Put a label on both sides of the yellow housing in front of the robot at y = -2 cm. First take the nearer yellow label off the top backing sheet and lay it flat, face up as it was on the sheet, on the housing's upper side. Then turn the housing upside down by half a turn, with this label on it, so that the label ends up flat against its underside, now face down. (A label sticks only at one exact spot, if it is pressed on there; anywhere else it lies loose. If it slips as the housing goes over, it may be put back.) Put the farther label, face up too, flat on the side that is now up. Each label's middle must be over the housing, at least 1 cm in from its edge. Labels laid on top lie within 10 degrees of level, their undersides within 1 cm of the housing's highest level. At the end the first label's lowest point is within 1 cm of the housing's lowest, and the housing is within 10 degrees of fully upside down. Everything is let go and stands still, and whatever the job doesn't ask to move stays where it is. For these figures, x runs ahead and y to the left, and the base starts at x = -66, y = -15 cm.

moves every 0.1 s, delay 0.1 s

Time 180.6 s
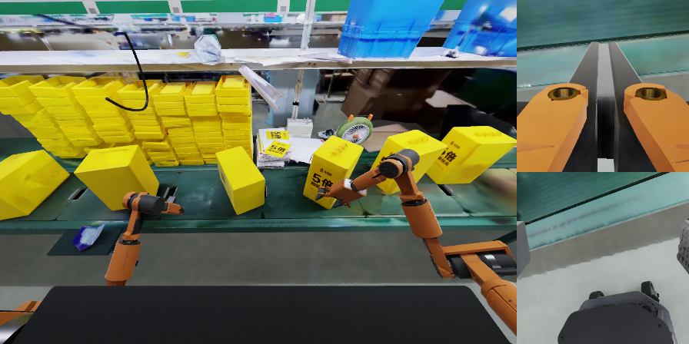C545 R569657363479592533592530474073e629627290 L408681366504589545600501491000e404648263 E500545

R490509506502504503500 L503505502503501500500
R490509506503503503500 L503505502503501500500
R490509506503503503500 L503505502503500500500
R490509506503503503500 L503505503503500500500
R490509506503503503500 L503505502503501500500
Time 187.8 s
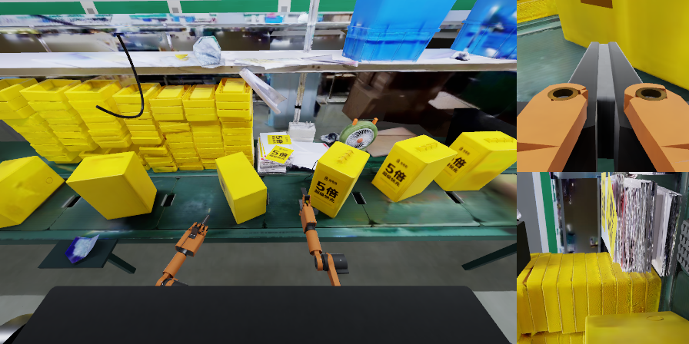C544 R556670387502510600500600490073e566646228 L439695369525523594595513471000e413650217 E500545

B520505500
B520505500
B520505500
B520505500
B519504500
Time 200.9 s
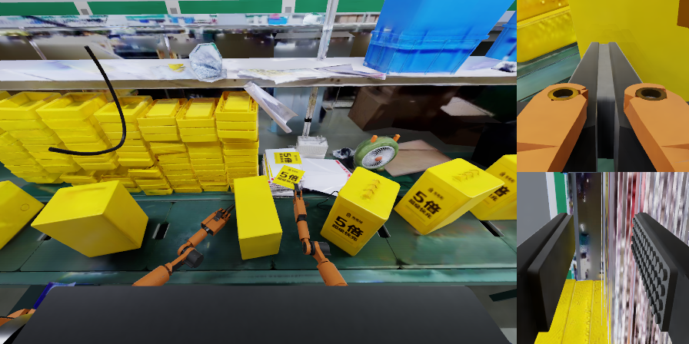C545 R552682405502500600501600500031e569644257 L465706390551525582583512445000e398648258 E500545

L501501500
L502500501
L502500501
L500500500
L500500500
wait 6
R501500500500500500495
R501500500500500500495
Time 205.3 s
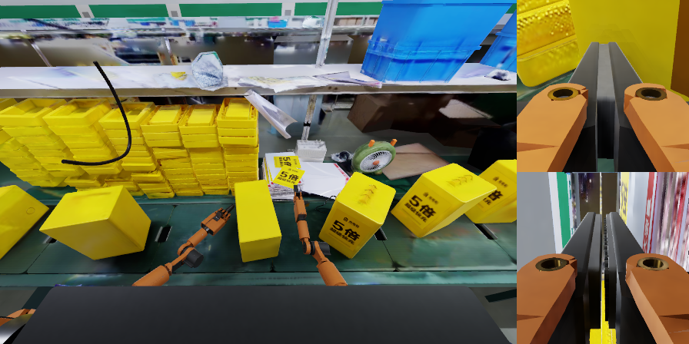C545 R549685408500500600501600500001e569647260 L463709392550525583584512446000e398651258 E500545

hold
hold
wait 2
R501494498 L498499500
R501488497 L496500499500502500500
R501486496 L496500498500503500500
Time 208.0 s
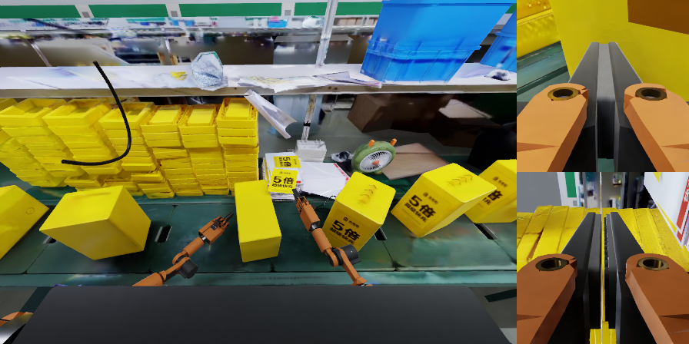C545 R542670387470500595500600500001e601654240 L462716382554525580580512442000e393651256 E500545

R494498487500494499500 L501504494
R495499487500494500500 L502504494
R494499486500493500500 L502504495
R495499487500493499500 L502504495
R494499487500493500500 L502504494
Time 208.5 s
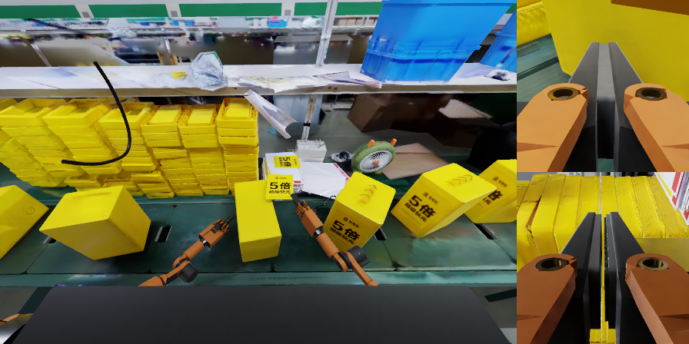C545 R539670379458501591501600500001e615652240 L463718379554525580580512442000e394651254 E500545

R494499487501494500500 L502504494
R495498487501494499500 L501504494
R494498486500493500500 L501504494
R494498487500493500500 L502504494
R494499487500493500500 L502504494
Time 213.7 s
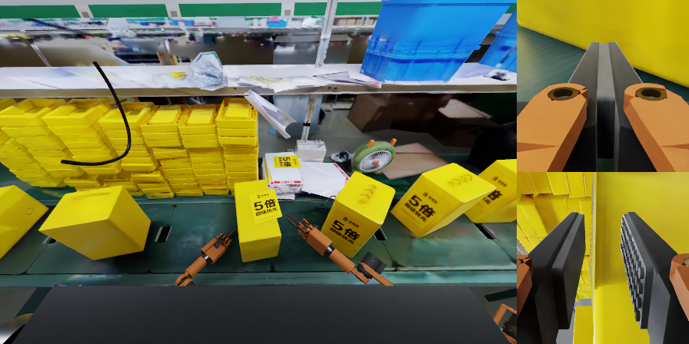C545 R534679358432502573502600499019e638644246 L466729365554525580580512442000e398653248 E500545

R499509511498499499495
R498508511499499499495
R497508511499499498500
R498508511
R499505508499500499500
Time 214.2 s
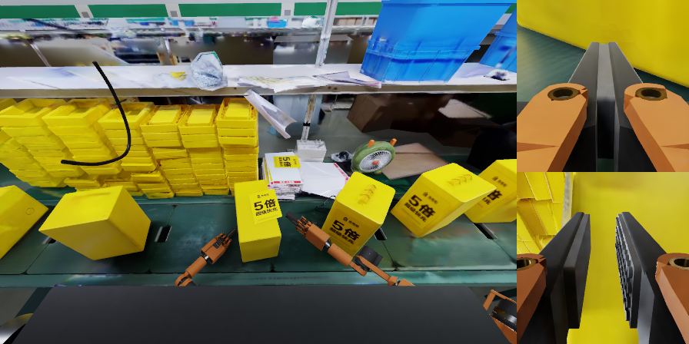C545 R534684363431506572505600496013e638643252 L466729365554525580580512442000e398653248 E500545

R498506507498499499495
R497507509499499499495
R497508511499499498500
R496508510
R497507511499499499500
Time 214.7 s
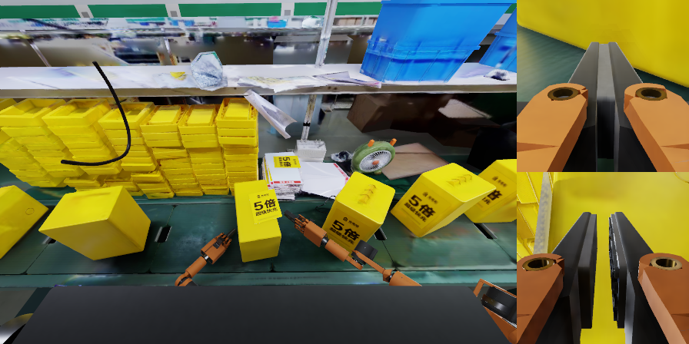C545 R533688368430509571507600494006e636643258 L466729365554525580580512442000e398653248 E500545

R497504506
R495502505500500499495e493503501
R494503506499500499495e491504501
R493502506
R494502505
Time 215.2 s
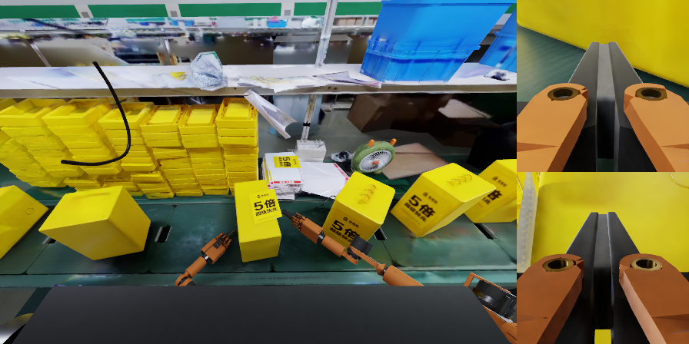C545 R530690371430512570508599492000e633643262 L466729365554525580580512442000e398653248 E500545

R495502505
R496502505499499500500
R496501503
R496500502e495502498
R495500501e493504496
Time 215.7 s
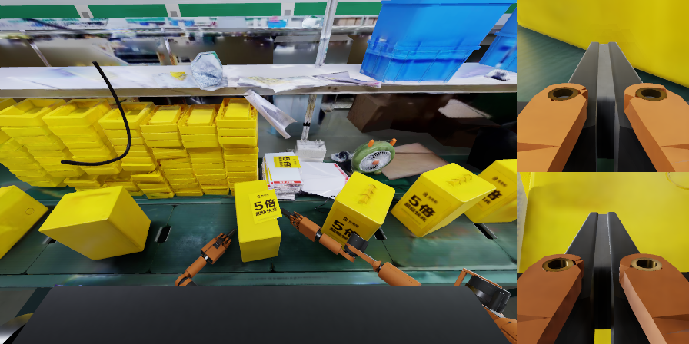C545 R527691374429512569509599491000e631643264 L466729365554525580580512442000e398653248 E500545

R496499502
R496499501
R497499501
R497499501
R497500502
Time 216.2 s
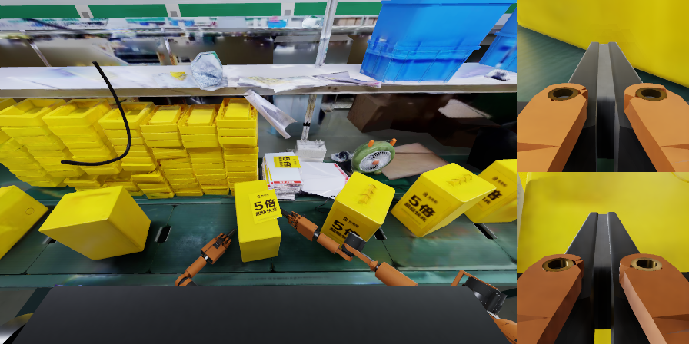C545 R526691374429512569509599491000e629644264 L466729365554525580580512442000e398653248 E500545

R497500502
R498499501
R498499501
R498499501
R497499501e495503496
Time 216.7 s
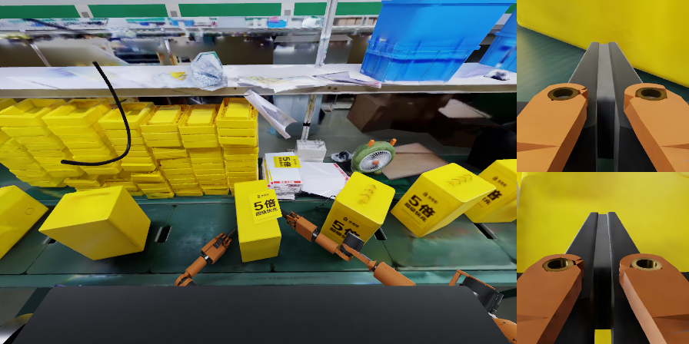C545 R524692374429513569509599491000e628645264 L466729365554525580580512442000e398653248 E500545

R498500501e495503496
R498498502
R498499500
R497499501
R498500501
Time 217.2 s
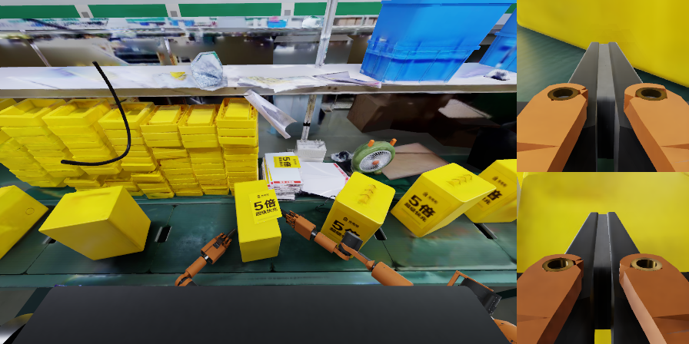C545 R523691375429512569509599491000e626645264 L466729365554525580580512442000e399653248 E500545

R498499501
hold
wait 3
R497499500 L502500501
R495499499 L504500501
R495499499 L504500501
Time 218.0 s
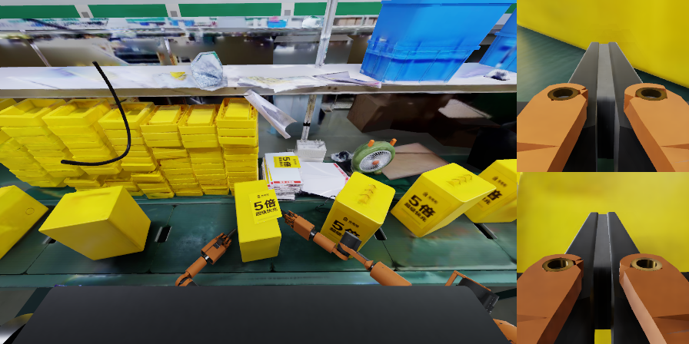C545 R522691375429512569509599491000e625646264 L467729365554525580580512442000e399653248 E500545

R496500500 L504499501
R496500500 L503499501
R496499499 L503500500
R496499499 L503500500
R497499500 L503500501
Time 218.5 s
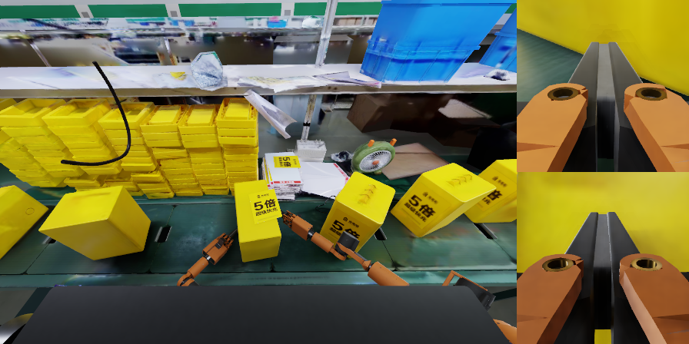C545 R520691375429512570509599491000e624646264 L469729365554525580580512442000e400653248 E500545

R496497500
R494495499500499499500
R492492499
R490491498501498500500e500498503
R492493498
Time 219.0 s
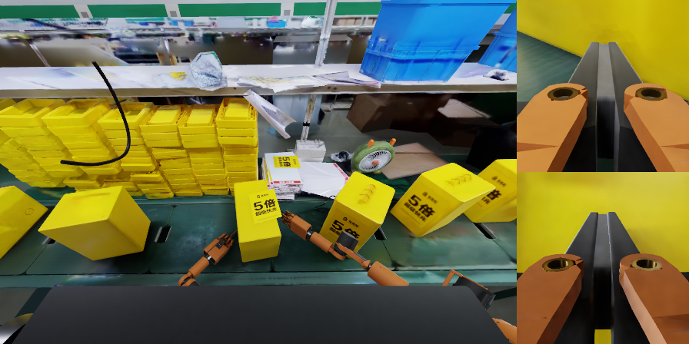C545 R518690374430514570510599491000e624646265 L469729365555525580580512442000e401653248 E500545

R491492498501498500500 L499499500
R488490497500497500500
R487489497500497500500 L499500499
R491492498
R491493498500498500500 L498500500
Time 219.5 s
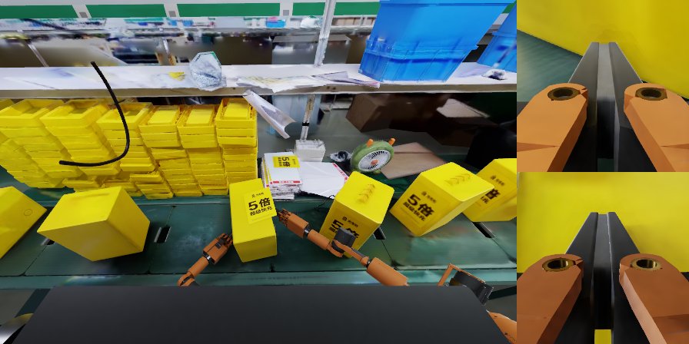C545 R513686374427514567511599492000e625644268 L468729365554525580581512442000e401653248 E500545

R488492498500497500500 L497499500
R486490497500497500500 L497499499
R490493498e497500503 L498500499
R490494498500498501500e496500502 L497500499
R487492498501497500500 L497499499
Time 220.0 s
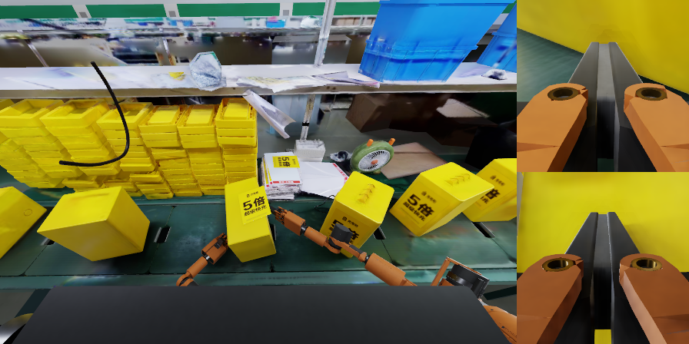C545 R508682373425513564511599492000e625643271 L467729365554525580581512442000e400653248 E500545

R490493498
R492495497 L498500500
R492496498500499500500
R494498498 L497499500
R497499499 L496499499
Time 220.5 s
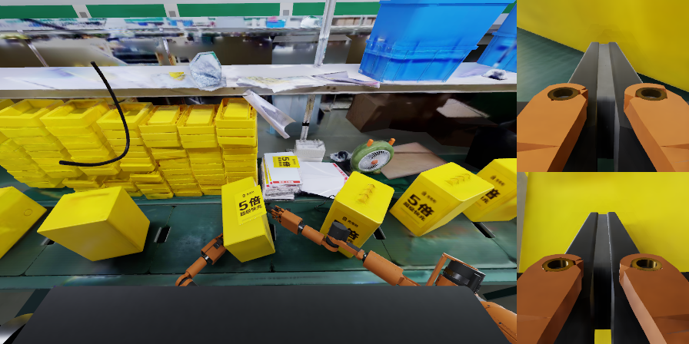C545 R504680373423513563511599493000e624642274 L466729365554525580581512442000e399653248 E500545

L494500498
L492501498
L489500499
L486501498
L489502497
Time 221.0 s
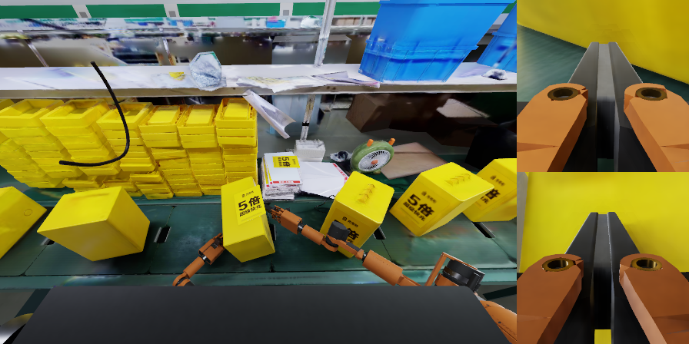C545 R504680373423513563511599493000e624642274 L462729365554525580581512442000e396653247 E500545

L491496498
L490491498
L488491498
L488491498
L489490497
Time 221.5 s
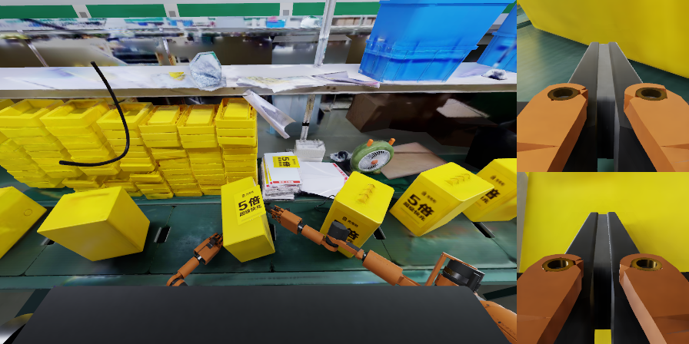C545 R504680373423513563511599493000e624642274 L459725364554524580580512442000e391652244 E500545

L489490497
L489491497
L491492498
L492491498
L492489498
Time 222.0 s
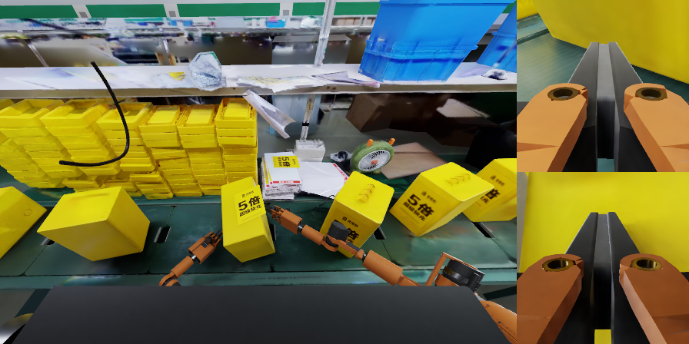C545 R504680373423513563511599493000e624642274 L454720363555524580580512442000e385651240 E500545

L492488498
L493488498
L493488498
L492488498
L492488498
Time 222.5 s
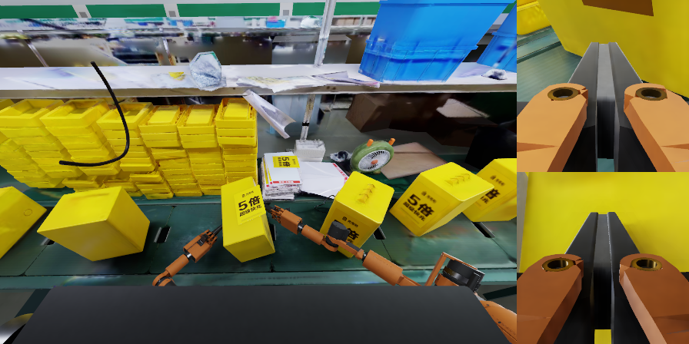C545 R504680373423513563511599493000e624642274 L450714362555524580580512442000e380650236 E500545

L494490499
L495490499
L496488499
L496487498
L496486498
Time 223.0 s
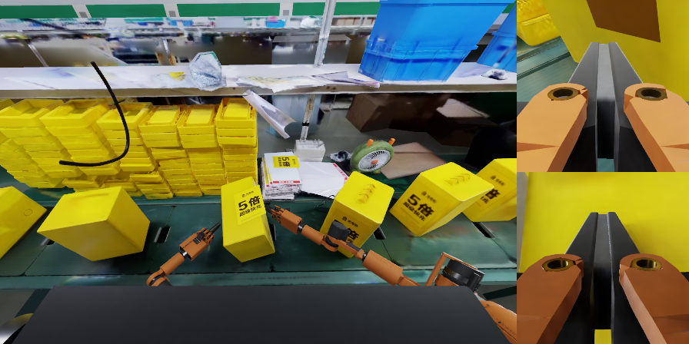C545 R504680373423513563511599493000e624642274 L448708362555524580580512442000e376649233 E500545

L496486499
L495487499
L495487499
L496488499
L496488499
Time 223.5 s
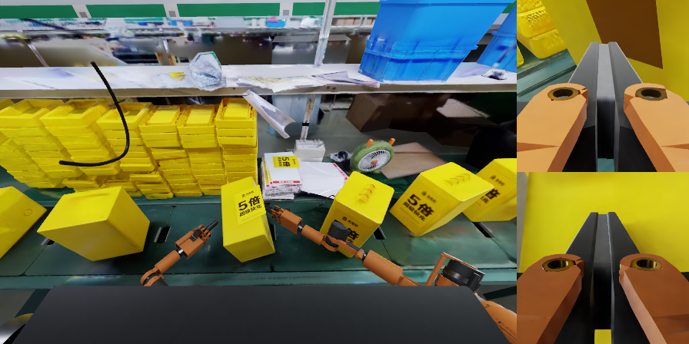C545 R504680373423513563511599493000e624642274 L446701362555524580580512442000e373647230 E500545

L496487499
L496486499
L496486498
L496487498
L496487499
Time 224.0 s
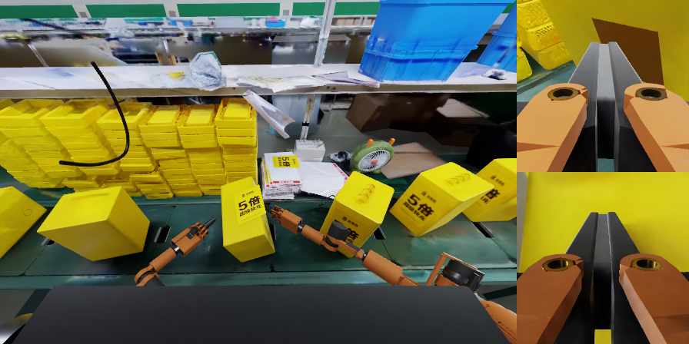C545 R504680373423513563511599493000e624642274 L445693361555524580580512442000e370646228 E500545

L496486499
L496487499
L496488499
L496487499
L496487499
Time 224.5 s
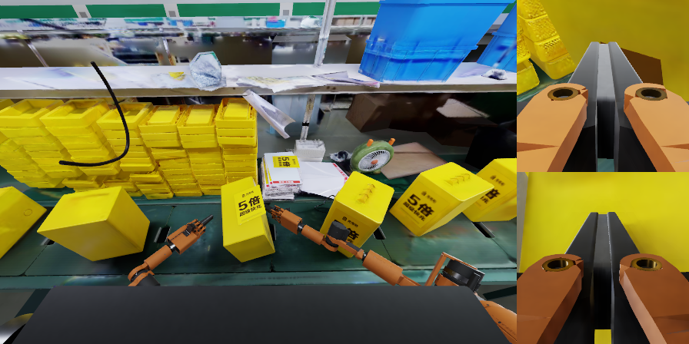C545 R504680373423513563511599493000e624642274 L443686361555524580580512442000e367644226 E500545

L496487499
L496486499
L496486499
L496487499
L496488499
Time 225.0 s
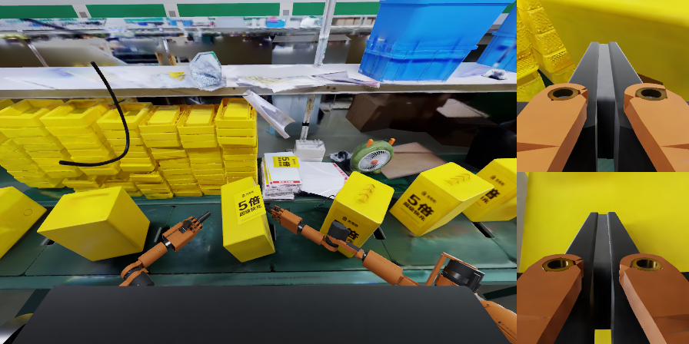C545 R504680373423513563511599493000e624642274 L441679361555524580580512442000e364643225 E500545

L498488499
L501487499
L502486500
L502486500
L502485500
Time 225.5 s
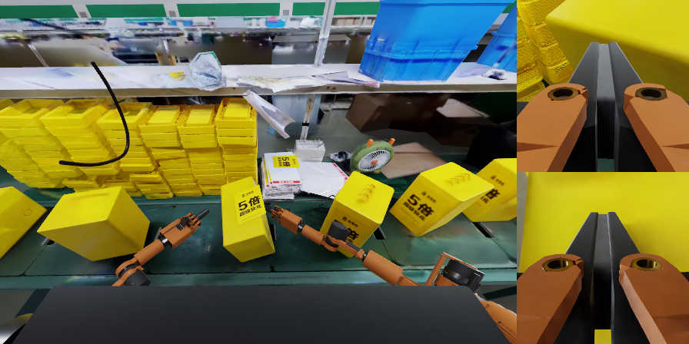C545 R504680373423513563511599493000e624642274 L442672361555525580580512442000e363642224 E500545

L501486500
L506491501e500500503
L511494502
L513495502
L513494502
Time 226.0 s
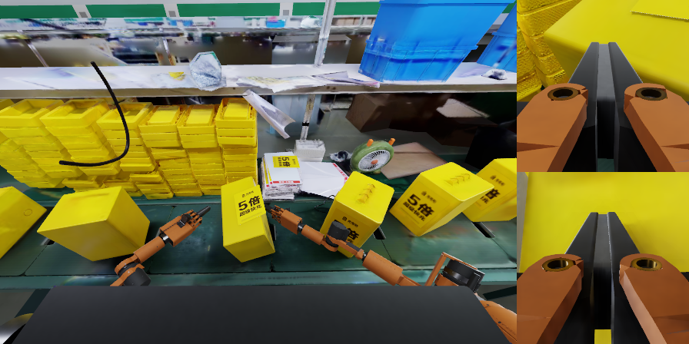C545 R504680373423513563511599493000e624642274 L445668361554525580580512442000e364643225 E500545

L512494502
L512494502
L512494502
L513495502
L513496503
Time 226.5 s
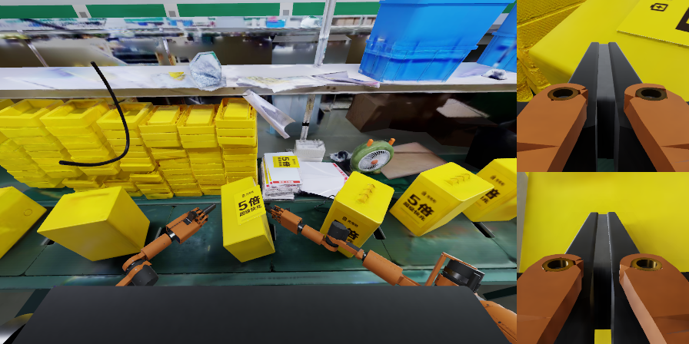C545 R504680373423513563511599493000e624642274 L451665362554525580580512442000e370646227 E500545

L513496503
L513496502
L513496502
L513496502
L513495503
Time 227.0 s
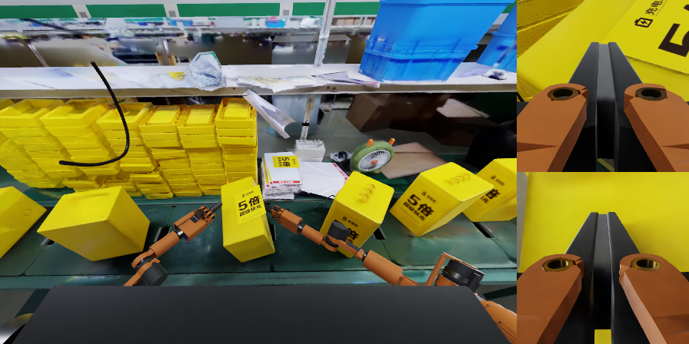C545 R504680373423513563511599493000e624642274 L459664364554525580580512442000e377649229 E500545

L512496502e507502506
L512496502e506502506
L512497502
L513496503
L513496503
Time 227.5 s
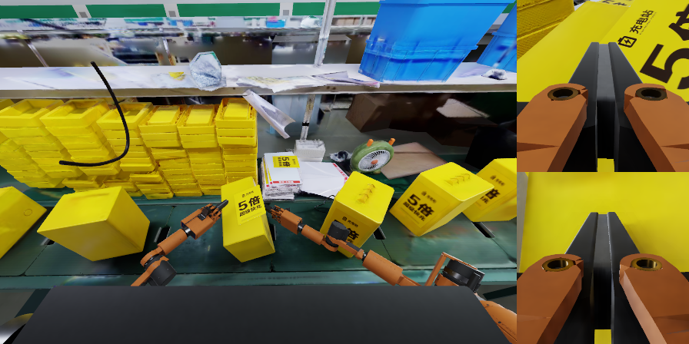C545 R504680373423513563511599493000e624642274 L465662365554525580580512442000e381650231 E500545

L514496503
L513497502
L513496502
L511496502
L511498502
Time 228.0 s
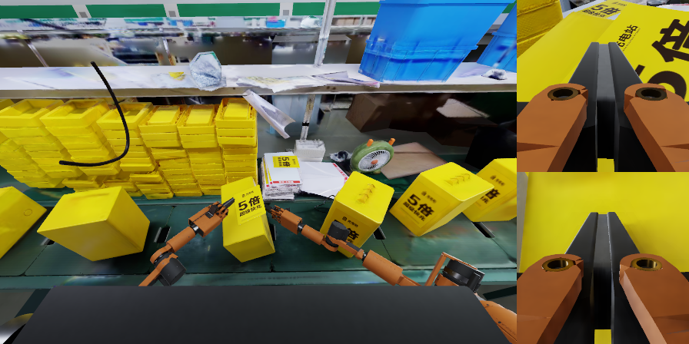C545 R504680373423513563511599493000e624642274 L472660366554525580580512442000e389652233 E500545

L513499502
L513499502
L512499502e507501506
L511499502e505501506
L509498502
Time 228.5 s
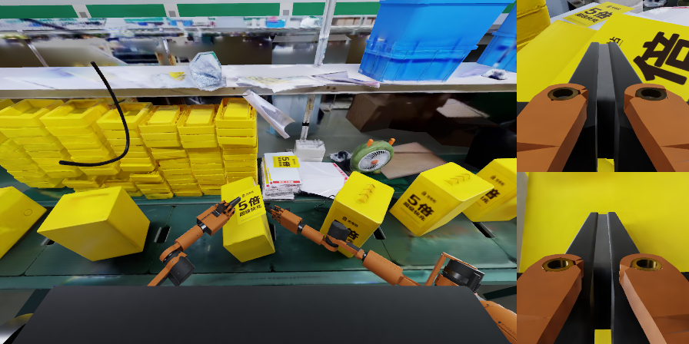C545 R504680373423513563511599493000e624642274 L478660367554525580580512442000e394654235 E500545

L508499502
L507499501
L506500501
L505501501
L505501501
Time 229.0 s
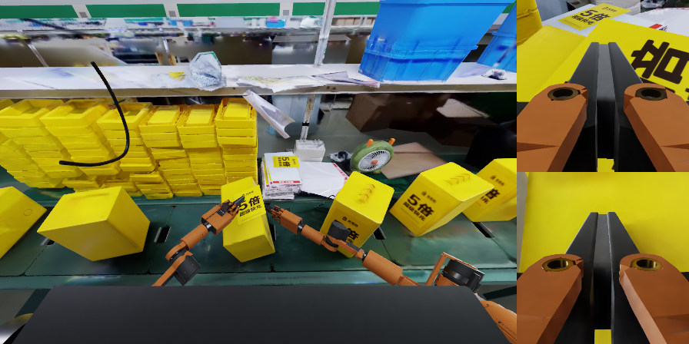C545 R504680373423513563511599493000e624642274 L483660368554525580581512442000e398654236 E500545

L505500501
L505500501
L504501501
L503501501
L503500500
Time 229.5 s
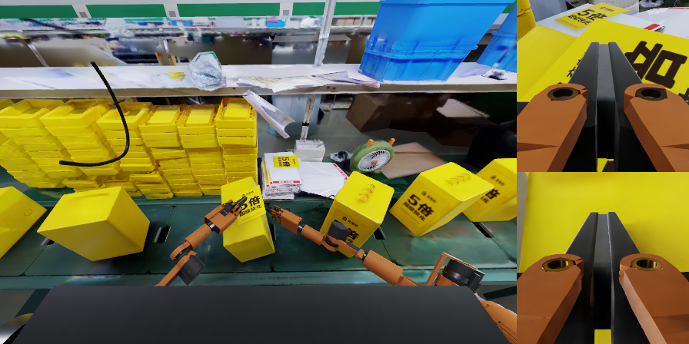C545 R504680373423513563511599493000e624642274 L485661369554525580581512442000e400654237 E500545

L503500500
L502500500e497499504
L502500500e496499504
L502500501
hold
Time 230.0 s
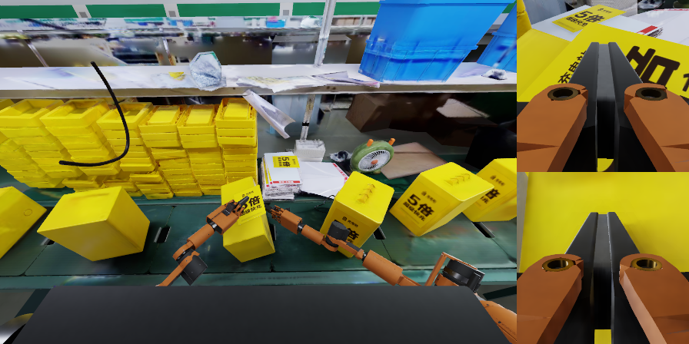C545 R504680373423513563511599493000e624642274 L487661369554525580580512442000e401654238 E500545

L501500500
L502500500
L502500500
L502500501
L502500501
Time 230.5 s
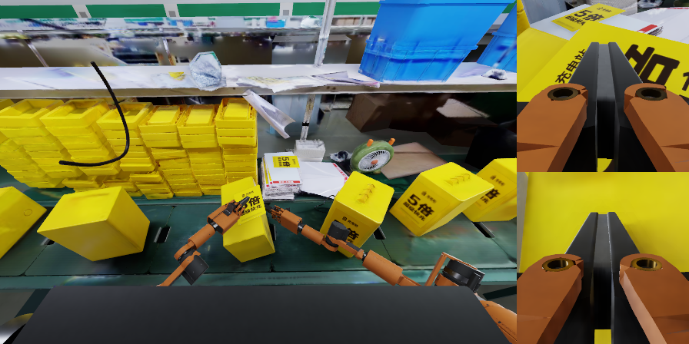C545 R504680373423513563511599493000e624642274 L488661369554525580580512442000e402654238 E500545

L501500500
L501501500
L501500500
hold
hold
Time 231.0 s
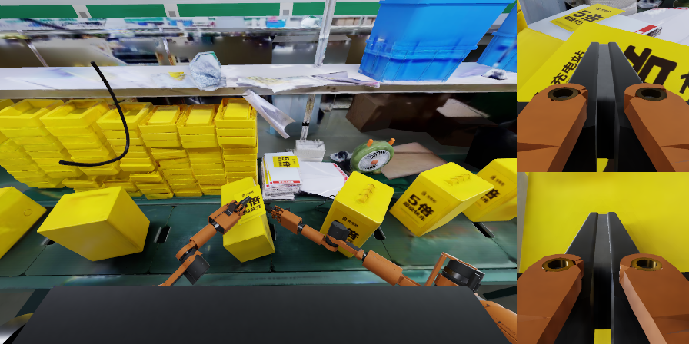C545 R504680373423513563511599493000e624642274 L489661369554525580580512442000e403655238 E500545

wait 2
L500501500
L500502500
L500502500
L501502500
L501502500
L500502500
L500502500
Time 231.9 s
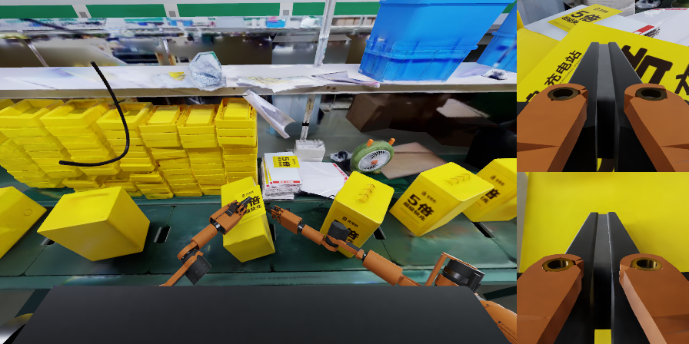C545 R504680373423513563511599493000e624642274 L490662369555525580580512441000e403655238 E500545

L500502501
L501502500e497499503
L501502500
L500502500
L500502500
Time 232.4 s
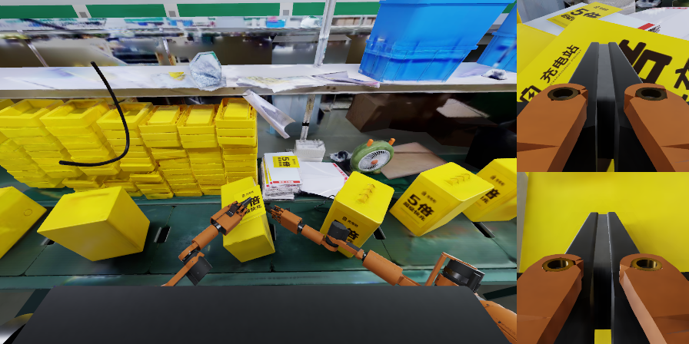C545 R504680373423513563511599493000e624642274 L490663369554525580580512442000e403655238 E500545

L500502500
L500502500
L500502501
L501502501
L501502500
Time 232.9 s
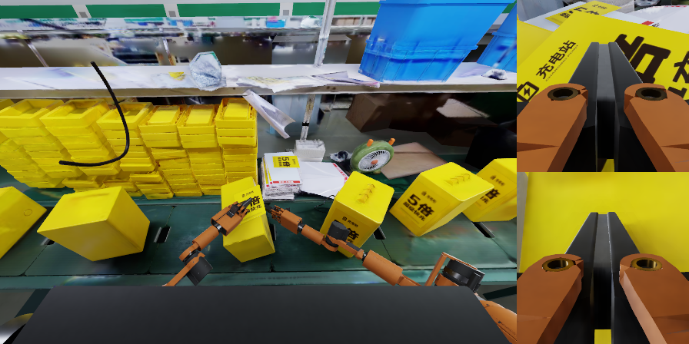C545 R504680373423513563511599493000e624642274 L491665369555525580580512441000e403655238 E500545

L500502500
L500502500
L500502500
L501502500
L501502500
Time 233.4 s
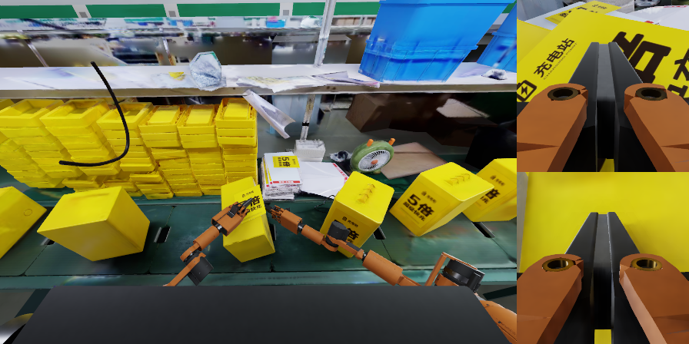C545 R504680373423513563511599493000e624642274 L491665370555525580580512442000e404655238 E500545

L500502500
L500503500
L500503500
L500500500
L500500500
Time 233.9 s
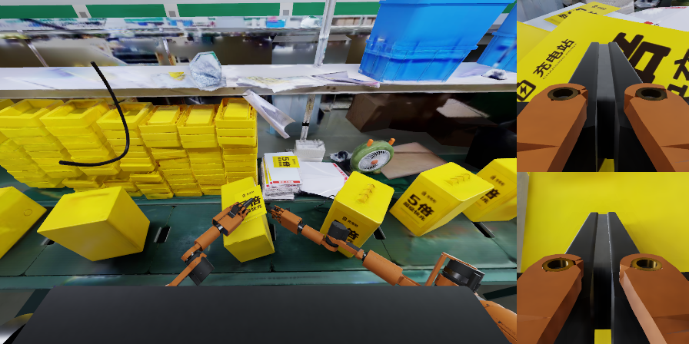C545 R504680373423513563511599493000e624642274 L491666370555524580580512442000e404655238 E500545

hold
hold
L498502500
L496503499
L493503499
L491503498
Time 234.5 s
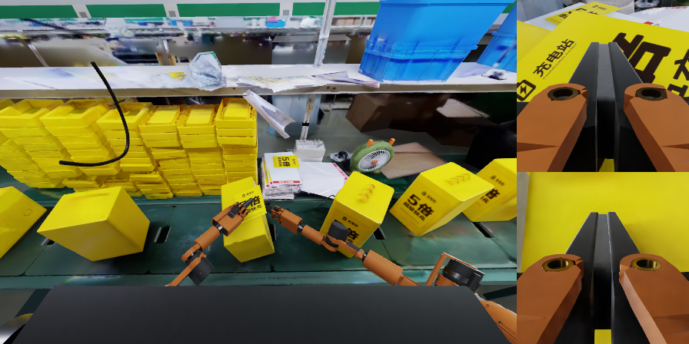C545 R504680373423513563511599493000e624642274 L491666370555524580580512442000e404655238 E500545

L490503498
L491504498
R496497499 L489502498
R493495498 L487501498
R489495497 L486500497
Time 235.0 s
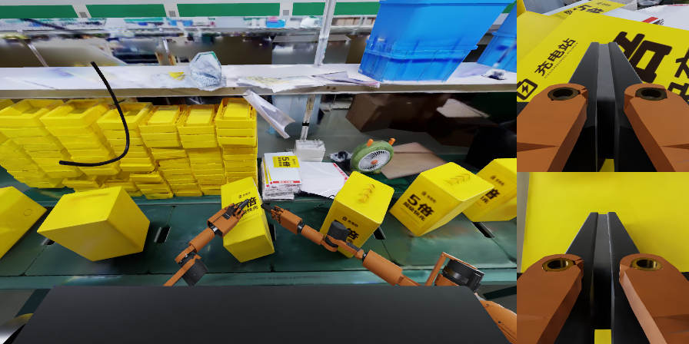C545 R503680372423513563511599493000e624642274 L485667369555524580580512442000e399654236 E500545

R487494497 L485499497
R489495497 L487499498
R489495498 L488499498
R487495498 L487499498
R486495497 L485500498
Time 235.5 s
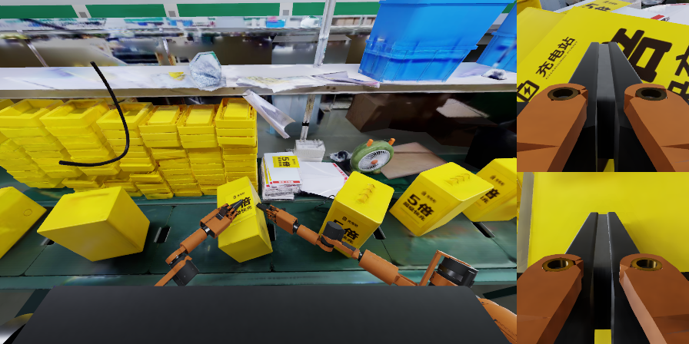C545 R497677372423513563511599493000e621643276 L478666368555524580580512442000e392653235 E500545

R487495497 L486500497
R487496497 L486500497
R486496497 L486501497
R486496497 L486501497
R487496497 L486501497
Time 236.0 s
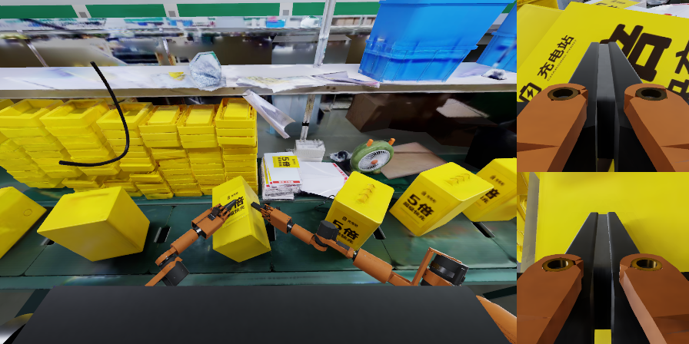C545 R491674371423513563511599493000e618643277 L471665367555523581581512442000e385651234 E500545

R487497497 L486502498
R487497498 L485503498
R487497498 L485503497
R487498497 L486503497
R492499498 L492503498
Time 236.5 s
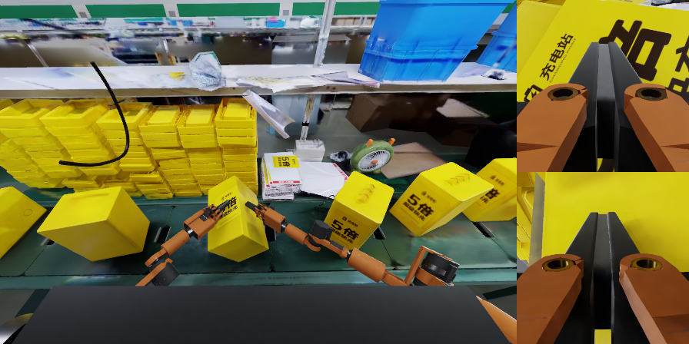C545 R485672370423512562510599493000e614643279 L464665366554523581581512442000e379650232 E500545

R492499498 L493503498
R491500498 L491504498
R490499498 L490504497
R491499498 L491504497
R492500497 L491504498e489495500
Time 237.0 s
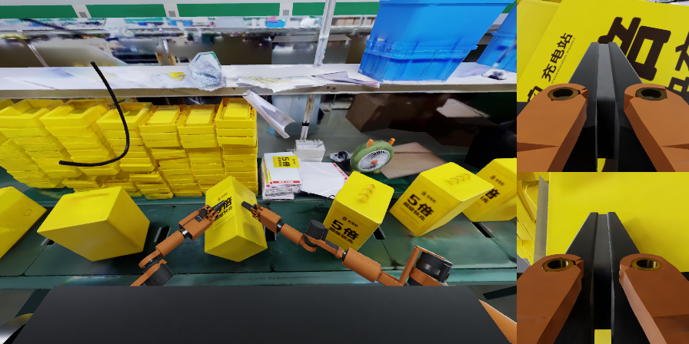C545 R481671369423512562510599493000e611644279 L459665365554523581581512442000e375648231 E500545

R493500498 L492504498e490496500
R494501499 L494504498
R494501498 L495503498
R495501498 L495504498
R495500498 L495504498
